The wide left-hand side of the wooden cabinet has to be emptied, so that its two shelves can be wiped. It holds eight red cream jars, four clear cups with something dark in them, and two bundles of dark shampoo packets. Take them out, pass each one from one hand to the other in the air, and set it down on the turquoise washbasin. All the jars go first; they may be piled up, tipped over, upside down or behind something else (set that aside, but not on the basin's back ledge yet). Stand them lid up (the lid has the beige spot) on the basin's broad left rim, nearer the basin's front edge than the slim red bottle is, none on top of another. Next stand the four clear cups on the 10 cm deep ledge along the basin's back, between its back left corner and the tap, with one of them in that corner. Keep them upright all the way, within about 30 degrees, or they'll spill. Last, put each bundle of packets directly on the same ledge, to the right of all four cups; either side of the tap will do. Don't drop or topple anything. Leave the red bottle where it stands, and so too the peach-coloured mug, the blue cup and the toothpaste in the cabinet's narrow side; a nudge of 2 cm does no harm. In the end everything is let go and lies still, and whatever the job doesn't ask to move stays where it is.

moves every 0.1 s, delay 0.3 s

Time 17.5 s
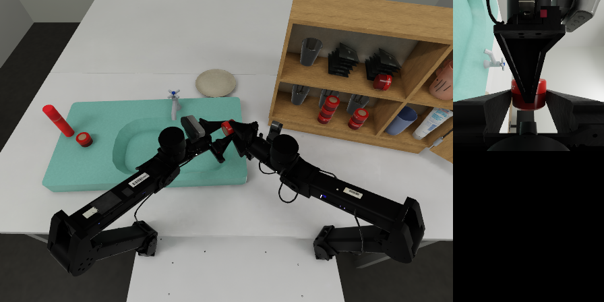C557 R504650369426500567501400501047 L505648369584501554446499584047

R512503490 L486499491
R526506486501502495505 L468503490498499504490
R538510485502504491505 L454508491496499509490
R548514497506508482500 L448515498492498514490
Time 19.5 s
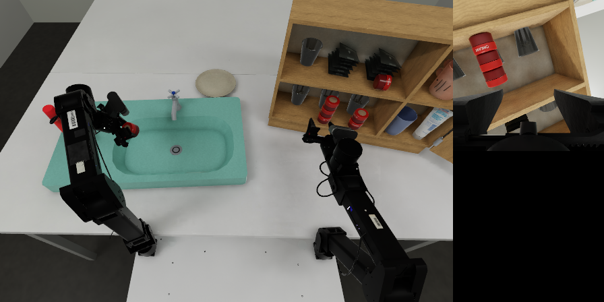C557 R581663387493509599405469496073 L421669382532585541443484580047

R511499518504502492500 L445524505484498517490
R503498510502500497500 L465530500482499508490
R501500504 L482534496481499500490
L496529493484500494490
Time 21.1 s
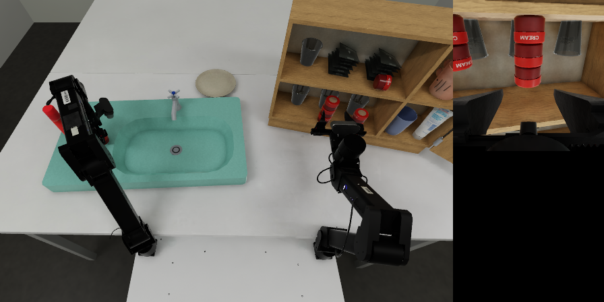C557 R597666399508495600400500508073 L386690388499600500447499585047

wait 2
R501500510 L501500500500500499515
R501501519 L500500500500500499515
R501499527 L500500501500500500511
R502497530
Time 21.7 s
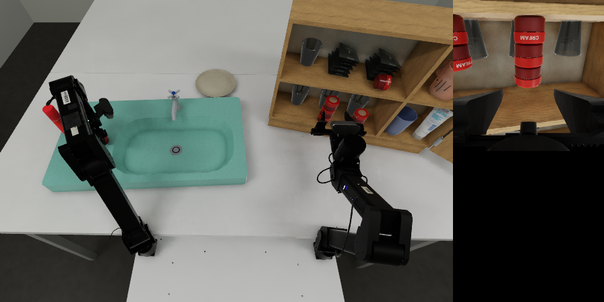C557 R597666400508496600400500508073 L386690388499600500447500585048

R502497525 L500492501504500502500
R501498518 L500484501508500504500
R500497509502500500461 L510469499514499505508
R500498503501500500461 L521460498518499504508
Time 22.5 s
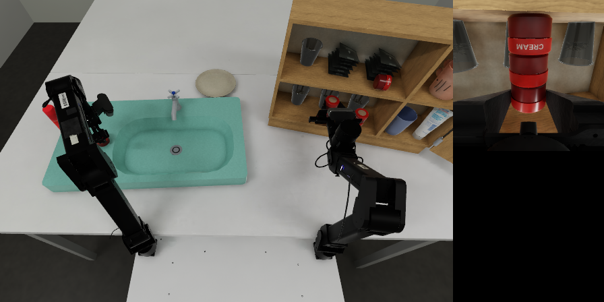C557 R598667413507496600400500507047 L391679386495599516446484583068

R497489473 L569476485507497485500
R495493458 L569476484507497485500
R488495452501499499490 L569476484507497484500
R482494453502497497490 L568476485507496484500
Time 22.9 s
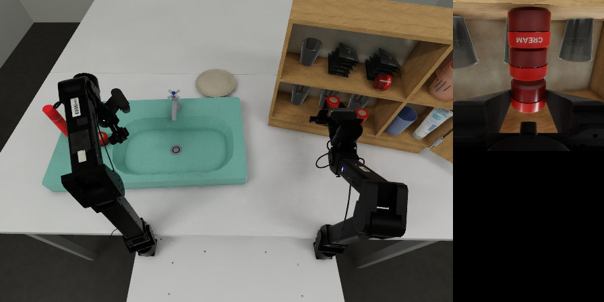C557 R598665410507496600400499507047 L415669381509596527443483581068

R466492461504491492490 L568475486507496484500
R453491467506487488490 L568474487508496484500
R441490473508483484490 L567474487508496484500
R438488476510482483490 L567473488508496484500
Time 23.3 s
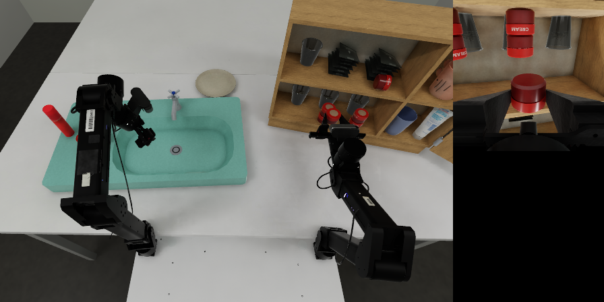C557 R593663395505495600400500505047 L438661375524591533440487579068

R437486477510482482490 L566473489507495484500
R438484476511482482490 L565473490507494484500
R438485476511483483490 L561473491507494485500
R438485477511483483490 L558473492508494485500
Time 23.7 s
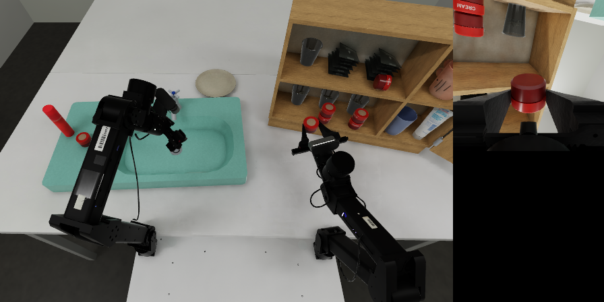C557 R568660383478488597404520481047 L468651367543581541438493578068

R438484477511483483490 L542478496507494488500
R438485477511482483490 L528482500506495491500
R439487480510483484490 L512489503504496495500
R440487483510484485490 L504491503503497496500
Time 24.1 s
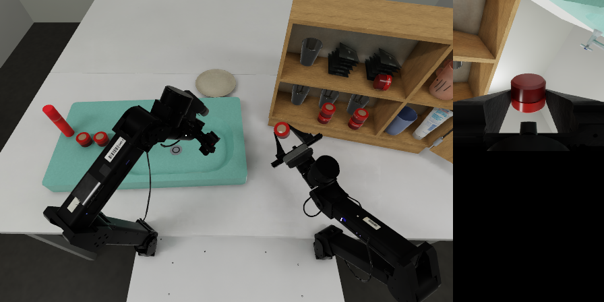C557 R542656374450485586419544461047 L492644361554570546436499577068

R445487493508488488490 L500492504503497497500
R449488503507491491490 L500493503503498498500
R465491510504495496490 L500493503503498498500
R479493512503498499490 L500493503503499498500
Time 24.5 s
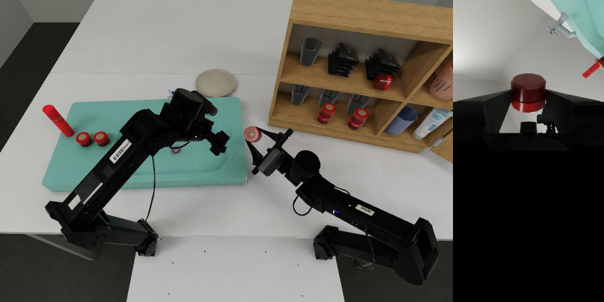C557 R521652368432488572438562451047 L497642361556567549434501575068

R492491507 L500495503
R498491502502500502490 L500497502
R500491500502500503490
R500493499
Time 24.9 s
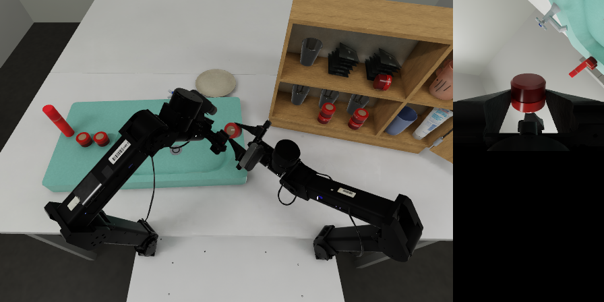C557 R505651371425493565449569449047 L497641361556565551433501574068

R500493499
R501494499
R500496500
R500497500
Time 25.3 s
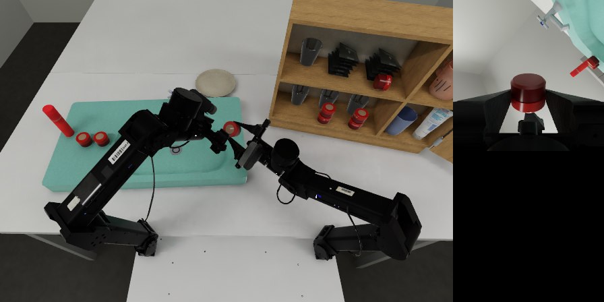C557 R505650371425491565448569450047 L497641362557565551433500574068

R500497500
hold
hold
hold
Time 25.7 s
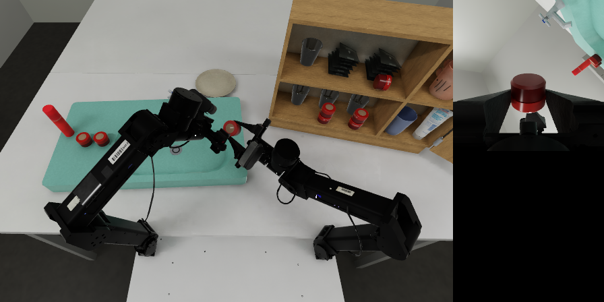C557 R505649371425490565447569450047 L497641362557565551433500574068

hold
L505506505
L511513510
L516520516
L519523519
L516518515
L512512511
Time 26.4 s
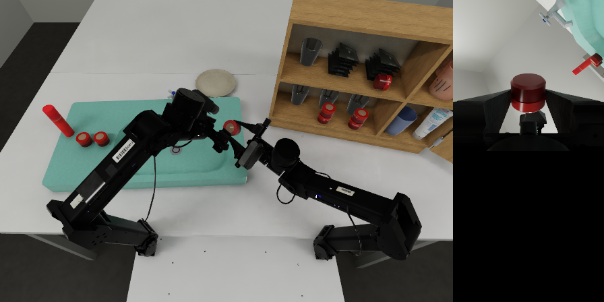C557 R505649371425489565447569450047 L499643364557565551433500574068

L507505505500499500467
L504503502500499500467
L502503500500500500479
L501502501500499500487
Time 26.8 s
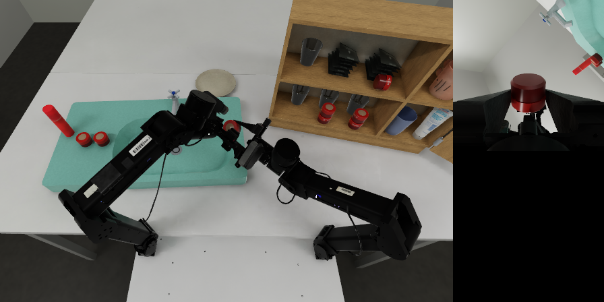C557 R505649371425489565447569450047 L504649369556565552433500574062

R500501500500500500523 L501502501500499500487
R501501499500500500523 L501502501500499500487
R507502494500500499516 L496495496
R514504488 L491487490
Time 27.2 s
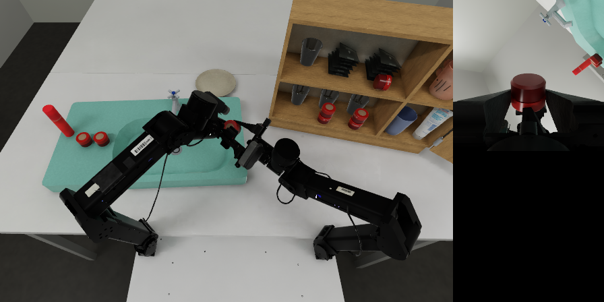C557 R505649371425489565447569450050 L504650370556564552432500574048

R531511487497504501505 L471485486498497499490
R544518489495506503505 L455486485496493499490
R556521503493512509500 L440498491493487500490
R562523515491516513500 L434510495490484500490
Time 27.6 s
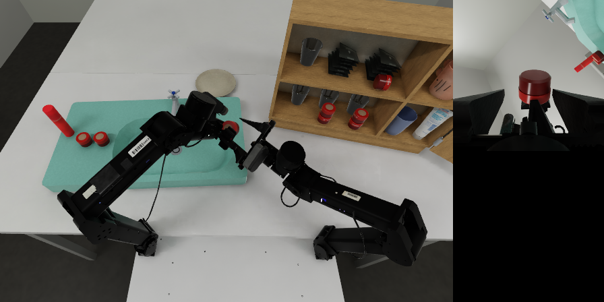C557 R509647368425487565446568451070 L502648368555565552431500573048

R566523523490519516500 L430518499488481500490
R567521525490520517500 L430519498488481500490
R567521526490520518500 L431518498489482499490
R568522525490520519500 L432518498489483499490
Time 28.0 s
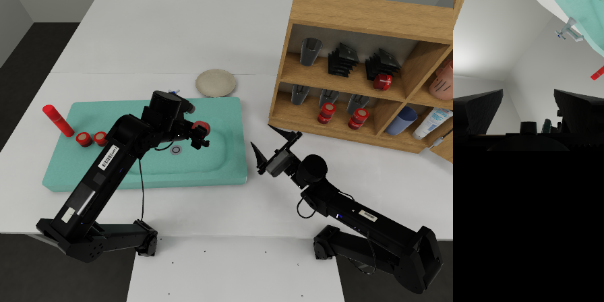C557 R531654370439484578430557457073 L478648366545569557419506558048

R568522525491519519500 L433518498489484499490
R567522524491519518500 L434518498490484499490
R565522524491518518500 L434518498490484499490
R565522524491518518500 L434517498490484499490
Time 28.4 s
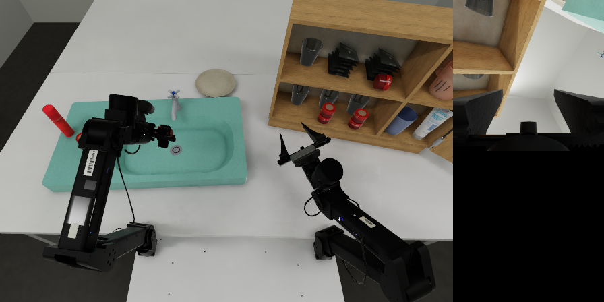C557 R558662380467483593410534474073 L449654367529577557406512531048

R558521527492516517500 L435516499490484499490
R552518529493514515500 L435515500490484498490
R533513526496509509500 L435515500490484498490
R518508522498504505500 L434515499490483499490
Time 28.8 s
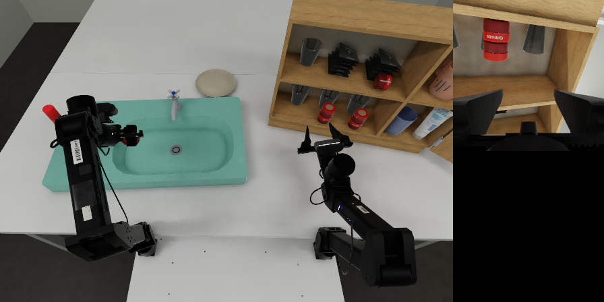C557 R584670389495490599401510496073 L421662368514584552401515504048

R507504512 L433515499490482499490
R503503503 L433516500490482499490
R500504500 L434517499490481498490
R500504500 L435516499490481498490
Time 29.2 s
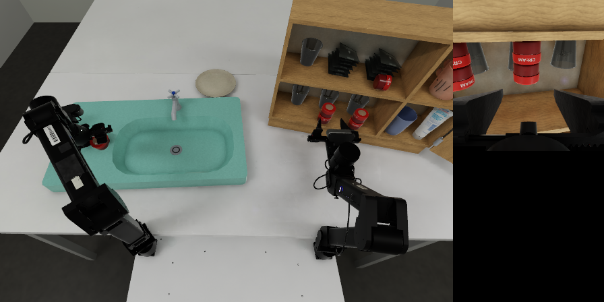C557 R596674399507494600400499507073 L394668369504591542404514477048

R500505500 L441518499490482497490
R500505499 L448520498490484496490
R500504499 L469527497490489493490
R500504499 L485533497489494490490
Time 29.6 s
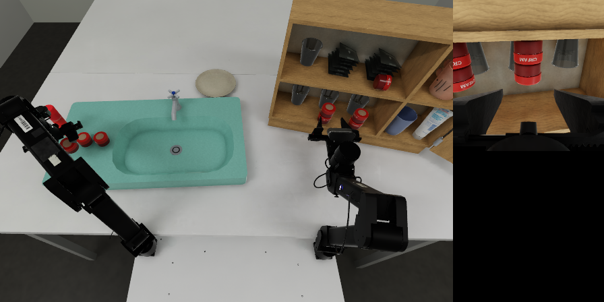C557 R597674399507494600400498507073 L367674370494595530412510453048

R500503500 L499528498491498490490
L504521498494499492490
L505509497497499495490
L504503498498500497490
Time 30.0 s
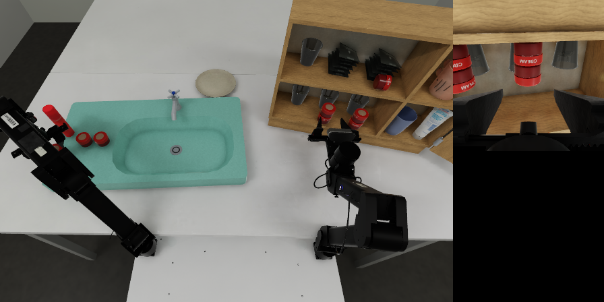C557 R597674399507494600400498507073 L354685370498598518420509441048

L505502498
L505502498
L505502498
L505501498
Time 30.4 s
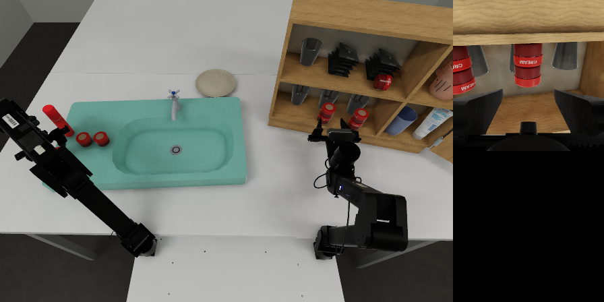C557 R597675399507495600400498507073 L354688370501599515420510440048

L504501499
L502501500
hold
hold
hold
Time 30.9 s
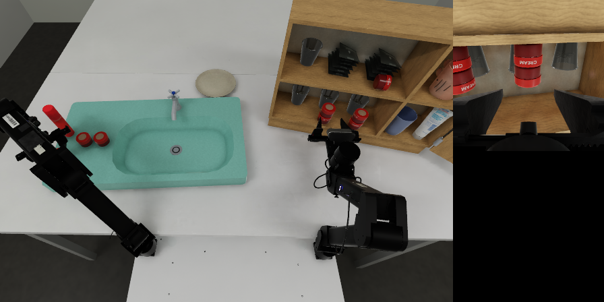C557 R597675399507495600400498507073 L355688370502599513420510440048

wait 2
R501500509 L500500500500500500514
R501500518 L500500500500500500514
R502498527 L500500500500500500511
R502496531
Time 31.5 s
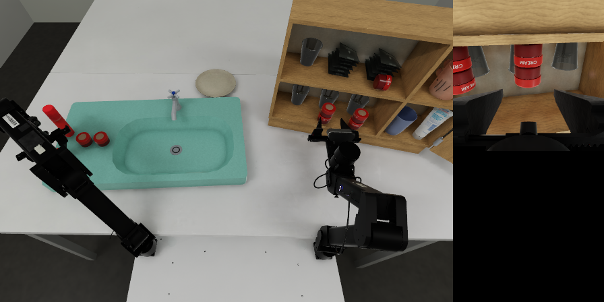C557 R597675400507495600400498507073 L355688370503599513420510440049

R501496525 L500492499502500502500
R501496518 L500483499504500505500
R500496509501501500461 L512470498508503507507
R500496504501501500461 L523462498511506509507
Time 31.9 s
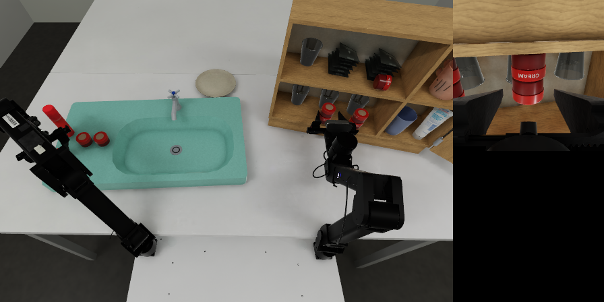C557 R597676408507497600400498507073 L355688370503599514420510440061

R500497501501501500474 L542466499512512506500
R500498501501500500488 L555473500512517504500
R500493496501500500488 L563480500511519502500
R500488491501500500488 L566481500512520501500
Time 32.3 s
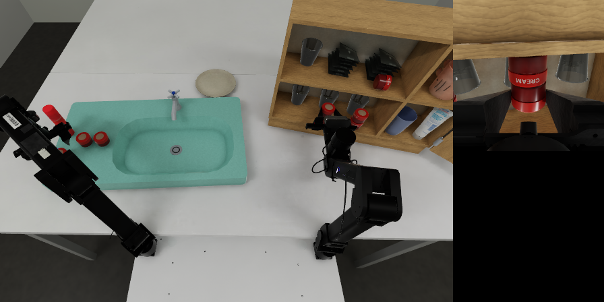C557 R597676413507496600400498507047 L362677369496597524417510445067

R497488473 L567481499512520501500
R495491458 L568482499511521501500
R487492453502499498490 L568481499511520501500
R481491453503497496490 L568482498511520501500
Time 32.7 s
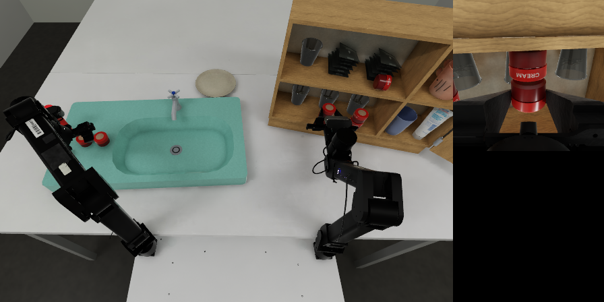C557 R597674410507497600400498507047 L386669368502593537406515468068

R465487461505491491490 L568482497511520500500
R452484469507486488490 L568482497511519500500
R442481475509483485490 L568481498511518500500
R439479476509482483490 L567481498511518500500
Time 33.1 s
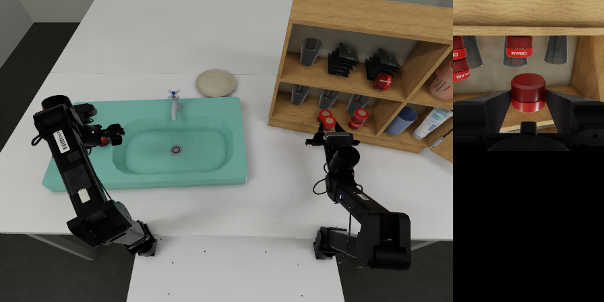C557 R591672392503494600400502503047 L413662366513587547401516498068

R438479477510482483490 L566481498511517500500
R437479477510482483490 L565481498511517500500
R438478477510482483490 L565481498511516499500
R439476477511483483490 L565480499512516499500
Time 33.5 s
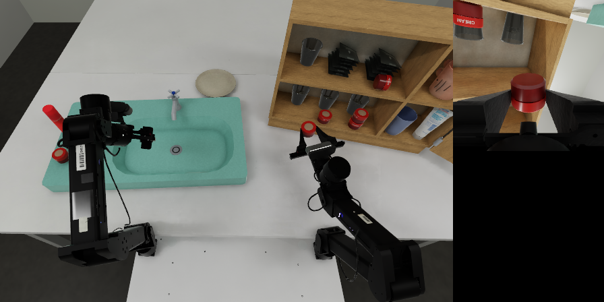C557 R571666384481488597403518484047 L438656365526581552404515524068

R439477477511483483490 L565478500513516499500
R439478477511483483490 L566477500513516499500
R440479480510483485490 L563478500512515499500
R441480483509484486490 L559479501511514499500
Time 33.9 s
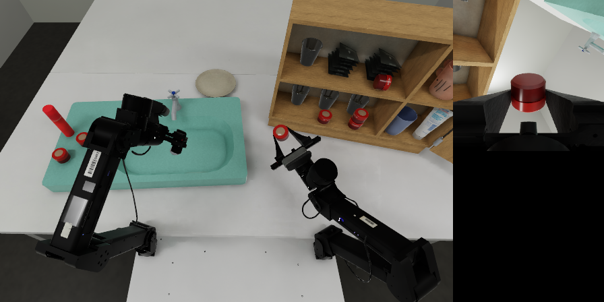C557 R542659374450485585419545461047 L468649362542574553416510553068

R445482493508487489490 L542483502509510499500
R449484503507490491490 L528488502507506499500
R465488510504495496490 L512492502505502499500
R479490511 L504493503504500499500
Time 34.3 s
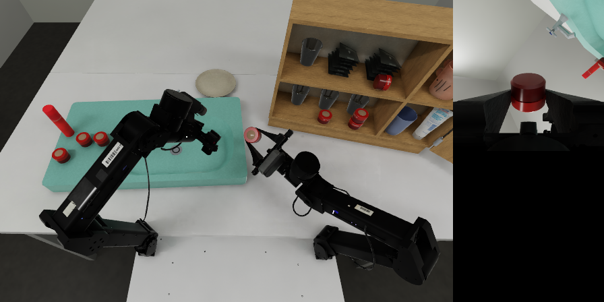C557 R518652367430489570440563451047 L492643361554568550430503571068

R491491507 L499494503503499499500
R497490501502500502490 L499495502
R500489499502500503490 L499496502
R500490499502500503490 L499496502
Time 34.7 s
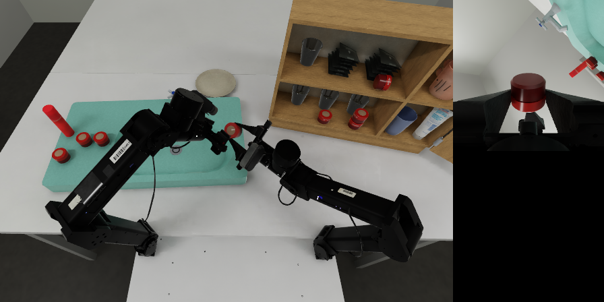C557 R506651371425492565449569449047 L497642361556566550433501574068

R501490499502500503490 L499497502
R501491499502500503490
R500493499
R500495500
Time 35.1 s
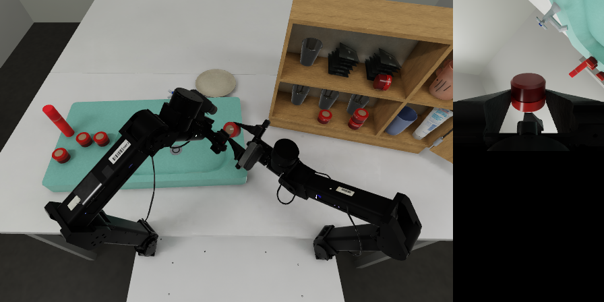C557 R505651371425492565449569449047 L497641362556565551433500574068

R500497500
hold
hold
hold
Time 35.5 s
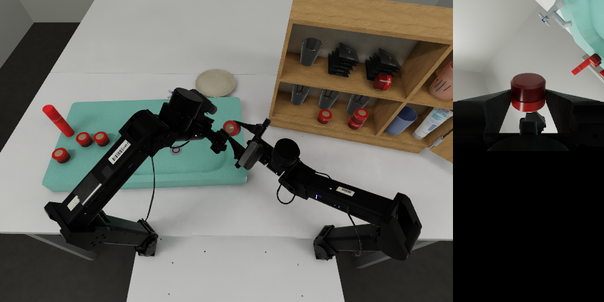C557 R505649371425490565448569450047 L497641362556565551433500574068

L505506505
L510512510
L516518516
L519520519
L516516515
L512510510
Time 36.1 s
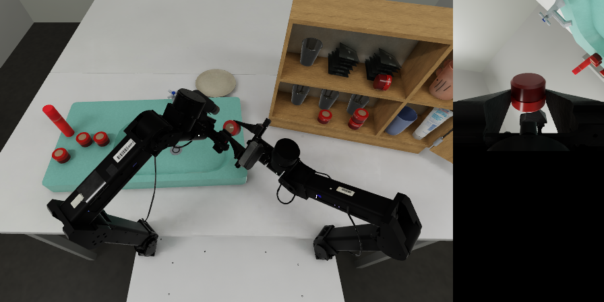C557 R505649371425490565447569450047 L499644364556565551432500574068

L507503505500500499467
L504502502500500499467
L502501500500500500480
L501501501500499500488
